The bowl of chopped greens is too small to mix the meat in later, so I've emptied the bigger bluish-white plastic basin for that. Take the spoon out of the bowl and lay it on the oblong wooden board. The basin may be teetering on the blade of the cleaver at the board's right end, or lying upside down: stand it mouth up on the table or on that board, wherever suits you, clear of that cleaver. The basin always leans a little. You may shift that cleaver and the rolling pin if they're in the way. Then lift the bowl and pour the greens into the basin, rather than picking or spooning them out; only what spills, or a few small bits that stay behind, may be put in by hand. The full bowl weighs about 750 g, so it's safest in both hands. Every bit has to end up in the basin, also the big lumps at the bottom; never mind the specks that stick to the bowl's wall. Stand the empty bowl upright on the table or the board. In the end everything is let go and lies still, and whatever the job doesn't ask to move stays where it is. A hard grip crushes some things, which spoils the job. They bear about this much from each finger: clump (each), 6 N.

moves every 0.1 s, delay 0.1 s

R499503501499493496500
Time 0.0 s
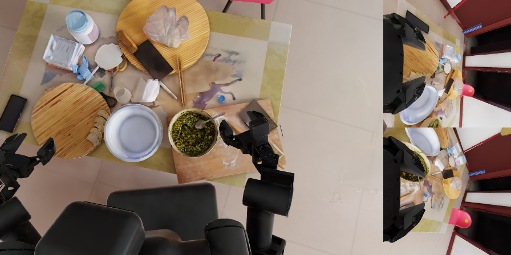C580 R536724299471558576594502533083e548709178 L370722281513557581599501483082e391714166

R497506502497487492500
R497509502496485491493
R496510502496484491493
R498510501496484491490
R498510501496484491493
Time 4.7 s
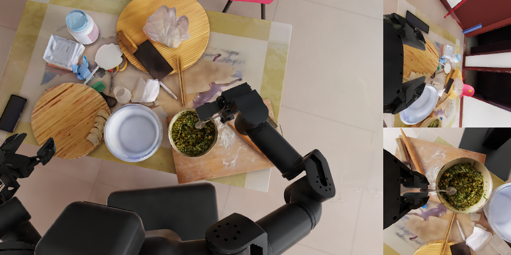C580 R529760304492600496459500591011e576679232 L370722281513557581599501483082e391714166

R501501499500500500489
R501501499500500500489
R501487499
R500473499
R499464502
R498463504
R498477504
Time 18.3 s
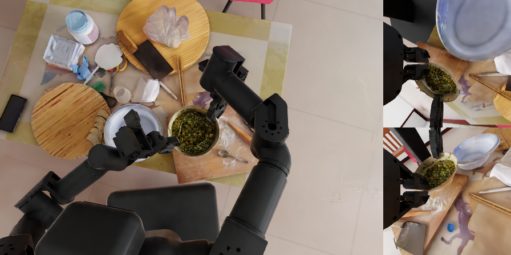C580 R520755298480586454574545551005e548665266 L484754271549587503573456552005e384710217

R501499502 L500498502
R501499502 L500498502
R501499502 L500498502
L500498502
hold
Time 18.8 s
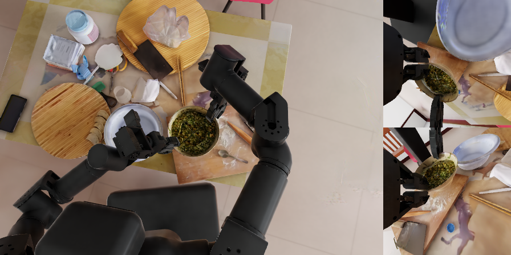C580 R520754298480586454574545551005e548663267 L484754271549587503573456552005e383710218

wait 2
R501481500 L500480501
R500462500 L499461501
R491458508504502501495 L487459512503503501495
R481465512506505501496 L475467520505505501495e474476525
R477479515506506501496 L470481525506506501495e466472524
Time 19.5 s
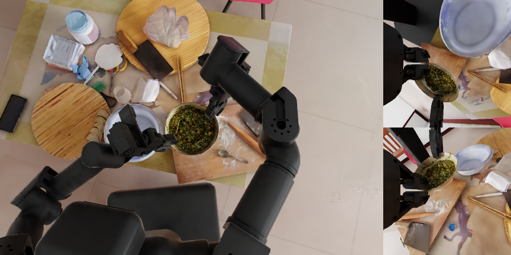C580 R518742299478587456574544550005e550655267 L480741273548587503575457549005e381707222

R476489516506506501495 L470492526507506502495
R477497513506506502496 L471499523506506502495
R476497513506507502496 L470499523506506502495
R475498513505507502496 L469499524506506502495e477475511
R475499513505506502496 L469500524506506502495e478474512
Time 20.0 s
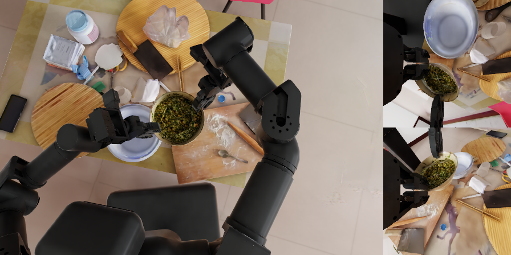C580 R504738307471591471579540546005e547649269 L464738286546588508582454534005e368695229

R475499511505506503496 L469500523506506503495
R475499510505507503496 L470500523505506502495
R475500511505507503496e501497500 L469500523505506502495
R474500512505507503496e501493500 L469499524505506502495
R477499511505506501496 L470499524505506502496
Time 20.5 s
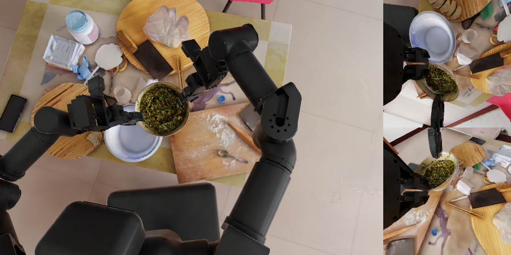C580 R492737313464592482583540540005e546651270 L450739296544589511587455520005e361687233

R476500510505505501496 L471499524506506502496
R475501510505505502496 L470499524506506502496
R474501508505506502496 L470499523505506502496
R474501508505506502496 L470499524505506502496
R473501509505505503496 L470498524505506502496
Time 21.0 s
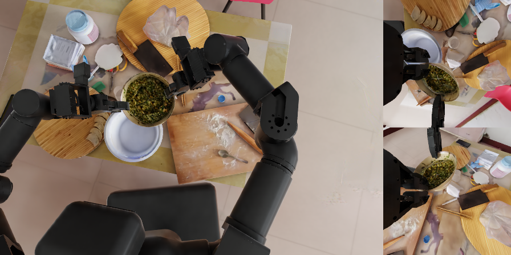C580 R478737320460592498586538533005e547652269 L434738308543589515590456503004e360679238

R473501509505505503496 L470498524505506502496
R475501507505505502496 L472498523505505502496
R483500503503503501496 L481498515503502502496
R486500502502503501496 L484498513503502501496
R485501503502503501496 L484499513503503501496
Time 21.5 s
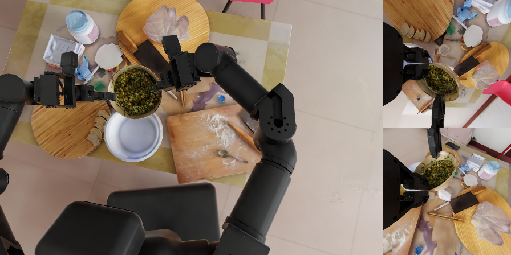C580 R468737325458590508588538528005e547655269 L423738317542589518591459492005e360674242

R485501503502502501496 L484497513503502501496
R489500502502501501496 L488497511502501501496
R491501500502501501496 L490498509502501501496
R492501499 L492498508
R493501499500501501496 L493498507501501500496
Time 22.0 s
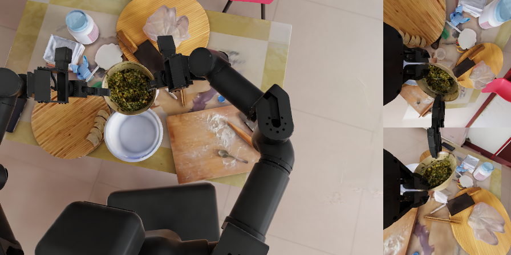C580 R463738327457589514588539527005e547656269 L418738321541589519591461487004e361671244

R494500499 L493498507
R494500499501500500496 L494498506501500501496
R494501499501500500496 L494498506501500501496e497490502
R494501498 L494499505e496489502
R495500498 L494498504
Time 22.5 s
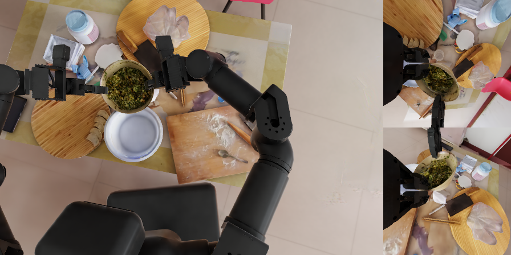C580 R461738328457589516589539525005e546657269 L416738323541589520591461485005e361669246

R497500498 L496498503
R497500497 L497499502
R498500497 L498499502
R498500497 L498499502
R498500497 L498499502
R498500497 L498499502
R498501497 L498499502
R499500495508500501496 L499498499509500500496
R499499492516500501496 L499498497517500501496
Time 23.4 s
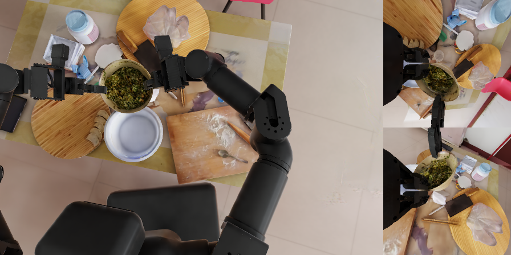C580 R461737329456588521589538527005e549658267 L415737324541588525591463483005e358669242

R499500485518499501496 L500500490519500501496
R498502484518499501496 L500502488518500501495
R498503483517499502496 L499503487518500501495
R499504482517499502496 L500503487518500501495
R499506481517499501496 L501505485518500501495
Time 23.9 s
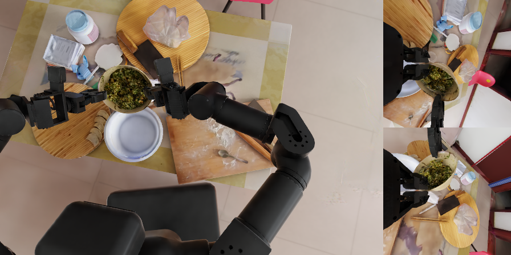C580 R461737325455576547588529538005e561664258 L415737320539577551592471472005e346674224

R499508480517499501496 L501507484518500501495
R500509482513499501496e510521481 L500507485515500501495
R500509483510500501496e507519483 L501507487511500501495
R500504486509500501496 L501501490511500501495
R500500488510500501496 L501497491511500500496
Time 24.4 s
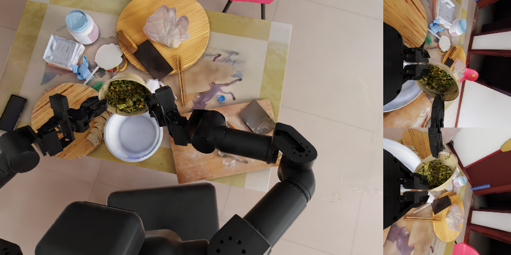C580 R461738319454558567587517546005e567673249 L415739314538559572592483465005e339676207

R501499487510500501496 L501497490511500500496e498504481
R501499487509500501496 L502497489510500500496e499504482
R501500488509500501496 L501497490510500500496
R500499491510500501496 L501496493511500501496
R501501492510500501496 L501499493511500501496
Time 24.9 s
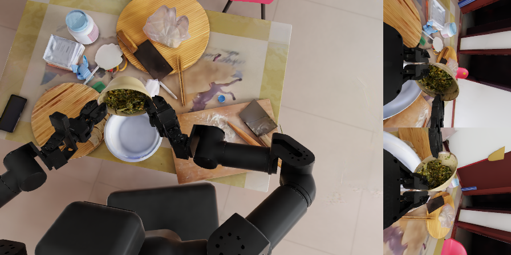C580 R461736315453544576587510548005e569677245 L415737311538545581592490463005e338677199

R501503492510500501496 L501500494511500500496
R501504493510500501496 L501501494510500500496
R501504493509500501496 L502501494510500500496
R501504495508500500496 L502501495509499500496
R502504496506501500496e498511492 L502502496507499500496
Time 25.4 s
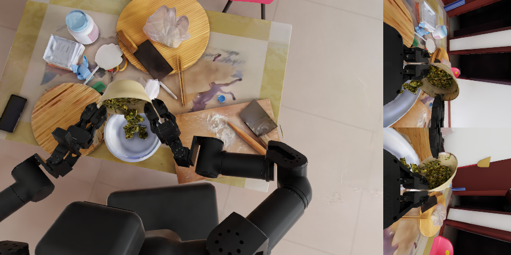C580 R461735312452527583587501550005e568683241 L415737308537528589592500462005e339680195

R502504496505501500496e498511492 L502501497506500499496
R501503497505500501496 L502500497506500499496
R501502496506500501496 L502499496506500500496
R502503495506501500496 L502500494506500500496
R502504494506501500496 L502501493506500499496
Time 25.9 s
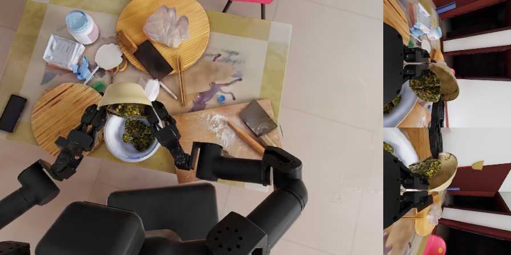C580 R461735310452516586587496549005e566687239 L415736307537517591592506462004e342684193

R502505494505500500496 L503502493506500499496
R503505493505500500496 L503503492505500500496
R503505493505500500496 L503503492505500500496
R502505493505500500496 L503503492506500499496e509512493
R502505493505501500496 L503503492506500499496
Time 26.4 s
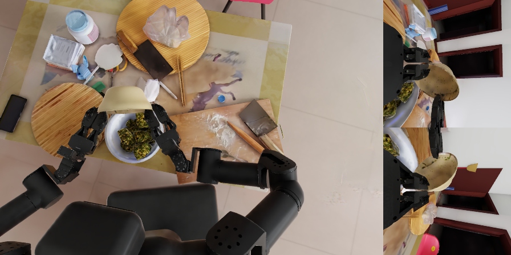C580 R461735307451506587587491549005e564690237 L415736304537506593592510462004e344687192

R502505496 L502503495
R502505499 L502502497
R501503500 L502500498
R501503500 L502500498
R502502500 L502500499
R502502500 L503500499
R502502500 L502500499
R501502500 L502500499
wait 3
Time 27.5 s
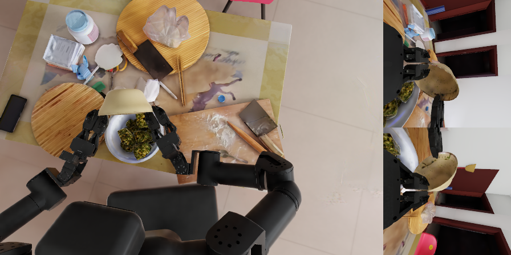C580 R461736306452504588587490548005e564690236 L415737303537504593592511463005e346690190

hold
R506497503493498497496 L506499500493498498496
R511493506486496495496 L512498501486497495496
R512485508485495494496 L515493501484496494496
R510484508485496494496 L513493502484496494495
R510482509486496495496 L512492503484496494495
R509482509486495495496 L512492503485496495495
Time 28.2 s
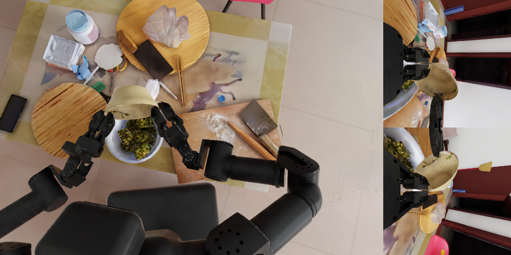C580 R468735309449532580584496554005e574677238 L422738302533525591595492468005e343686192

R510482510486495495496 L513492502485496495495
R510483509486495494496 L514493501484496495495
R512484509486495494496 L515494500484496495495
R513485509487495495496e504481503 L517494499485496495495e509511512
R515487508487495495496e502485504 L519495497485496495495e513515513
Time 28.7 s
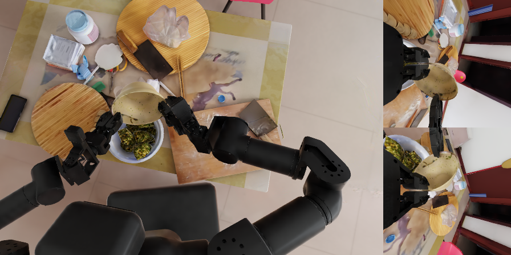C580 R476731312449562559579507561005e580661240 L431736300530551581595473482005e345687198

R516489506486495495495 L521496495485496495495
R518492505486494495495 L523498493485496495495
R520494504486494495495 L525499491484496495495
R523497501486495494495 L528501488484496495495
R524499500486495494495 L530501487484496494495
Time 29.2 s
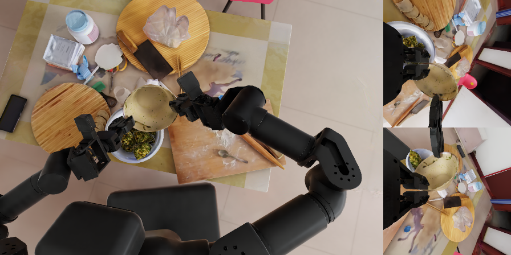C580 R485730312451580536575517564005e579655243 L443735295529569567592462499005e353695205

R525502497486495495495 L531503484485496495495
R526503496486496495495 L532504483486496495495
R518503497491497497495 L523504487490498497495
R518504496491497497495 L522504487490498497495
R522506493488496496495 L528505483487497496495
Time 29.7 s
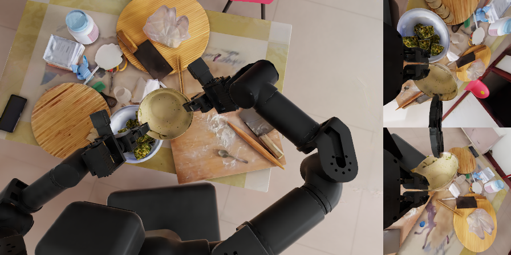C580 R498733308456589510571528564005e575651249 L458737287531581549588456517005e367704212

R519504495491497496495 L524505486490498497495
R519505495491497496495 L524504487490498497495
R523507492488495496495 L529505483487497496495
R519505494490496497495 L524504486489498497495
R519508494490497496495 L524506486489498496495
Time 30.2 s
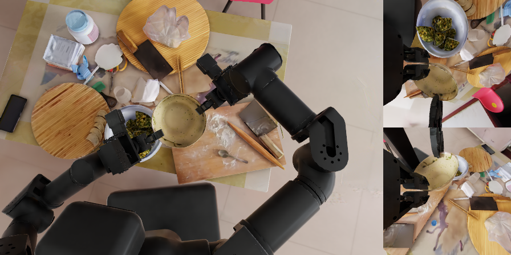C580 R509736304462592490569535563005e570650255 L470738280534587535584455531005e378709215

R522512492487496495495 L528509483487497495495e517502510
R517510493490497496495 L521508486490498497495e508498512
R513516495491498496495 L516515490491499497495
R514525495489498495495 L517524490489499495495
R511524494490498495495e475500517 L514524491490499496495e501498506
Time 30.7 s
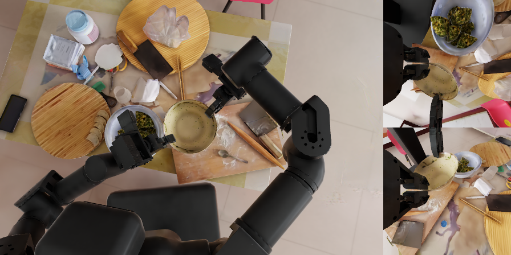C580 R519745300471590468570543558005e561650262 L481744273541590518578456545005e384710218

R505524497493499496495e476503515 L506525495492500497495e493495507
R501523500495499496496 L501526499495501497495
R499523499495499497496 L499526499495501497495
R499520498496499498496 L499522498496501498495
R498516499497499498496 L498518499497501499495
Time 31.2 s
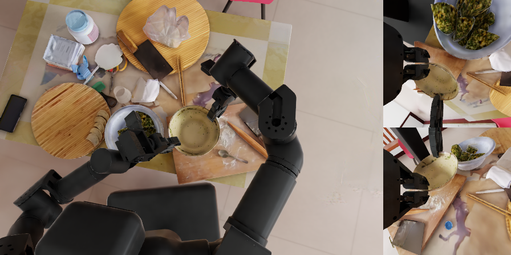C580 R521757299477588459572544554005e550654268 L484756272546588508575456550005e383709219

R498509499 L498512499e493495505
R498507499 L498510499499500500495e492495506
R498507500499500500496 L498509500
R498508499 L497509500
R498507499 L497509500
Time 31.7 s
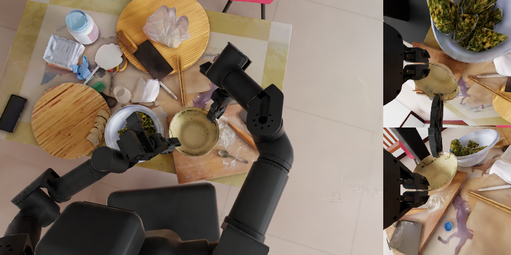C580 R521761299479588457573543553005e545657269 L484760272547588507574456551005e382709220

R498506499 L498508500
R498506499 L498508500
R498506499 L498508500500501500496
R498504499 L498506500
R498501499499499501524 L498504499499501500524
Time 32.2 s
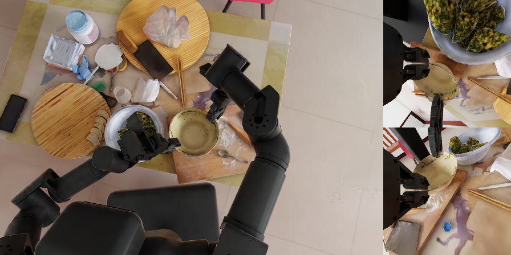C580 R521764299479588457573543552005e544659269 L484763272547588506574456551005e382709220

R498501499499499501524 L498503499499501500524
R498501500500499500519 L498502499500501500519
R499500501501499500508 L499502498500501500509
R498499501 L499503497
R498499500 L499502498
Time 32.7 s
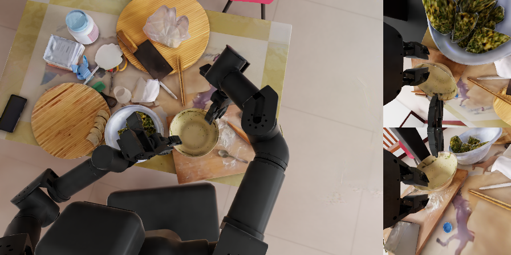C580 R521764299479588457573544552026e544659269 L484763272548588506574456551026e381709220

L499502499
Re497496502
Re497496502
R503500502
hold
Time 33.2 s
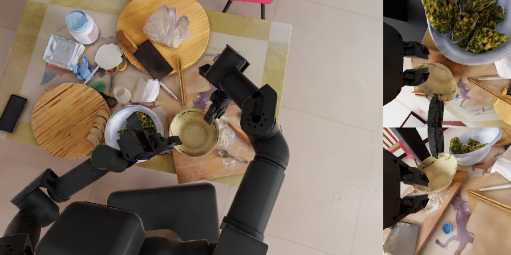C580 R521764299478588457573544553026e544658270 L483763272548588506574456551027e381709220

hold
hold
hold
hold
hold
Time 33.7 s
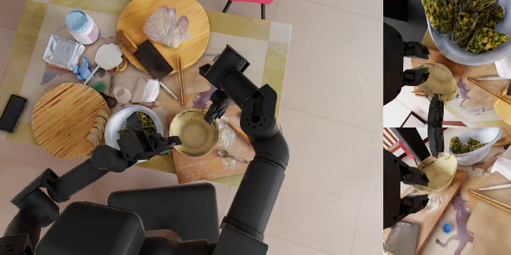C580 R521764299478588457573544553026e543657270 L483763272548588506574456551027e380708219

R504482509 L491482498
R508465517 L481465497
R511457524 L477455500
R511457522 L477455501
R512457522 L477455501
